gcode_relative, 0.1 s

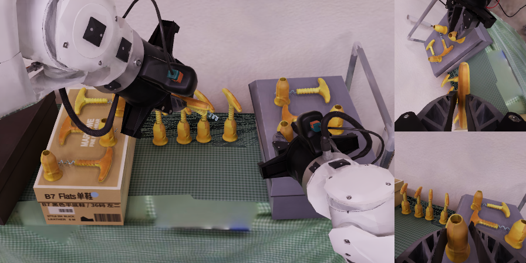R 563 -115 185, 91 22 -35, 29 -94 16, 29. L 511 46 302, 47 -44 -77, -72 32 -62, 13. Camera 14 5 728, 71 3 -70, 3 -100 -2

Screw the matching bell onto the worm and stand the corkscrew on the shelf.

T1 G91 G1 X1.8 Y20.7 Z-2.1 A-5.1 B-5.5 C2.9 S0.0
T2 G91 G1 X-0.4 Y1.4 Z1.2 A2.1 B-1.6 C-2.8 S0.0
